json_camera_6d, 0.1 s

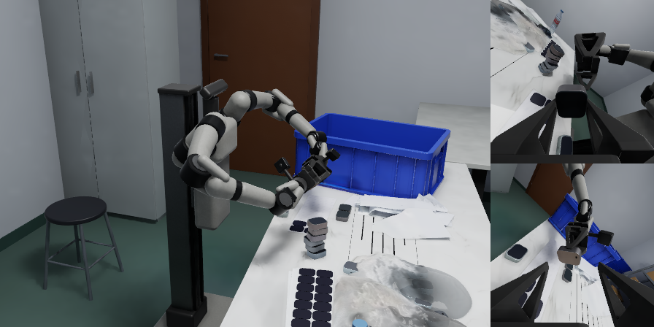R 209 57 1810, 31 -19 93, 70 -61 -36, 82. L 244 60 1883, -37 51 -78, -74 -67 -8, 46. Base. Camera 871, 0 -94 -34
{"right": {"position": [0.209, 0.057, 1.810], "rotation": [-0.641, -0.766, 0.056, 0.701, -0.614, -0.363], "gripper": 0.082}, "left": {"position": [0.244, 0.060, 1.883], "rotation": [0.563, -0.547, -0.620, -0.740, -0.668, -0.083], "gripper": 0.046}, "base": [0.000, 0.000, 0.000]}

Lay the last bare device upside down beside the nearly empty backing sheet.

{"right": {"position": [0.213, 0.065, 1.787], "rotation": [-0.594, -0.784, 0.177, 0.744, -0.620, -0.249], "gripper": 0.083}, "left": {"position": [0.259, 0.082, 1.883], "rotation": [0.408, -0.482, -0.776, -0.814, -0.577, -0.070], "gripper": 0.000}, "base": [0.000, 0.000, 0.000]}
